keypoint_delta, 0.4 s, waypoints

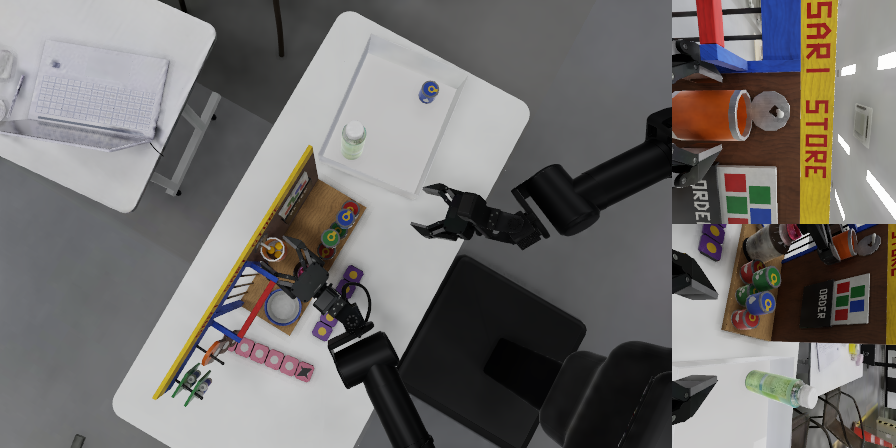R 187 977 128, -77 57 28, 34 0 94, 74. L -124 948 31, -76 0 65, 65 0 76, 62. Camera 1151, 0 100 9, 100 0 0

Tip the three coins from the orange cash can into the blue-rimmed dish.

R500500500498500496502500505 L498500503479499476522500528
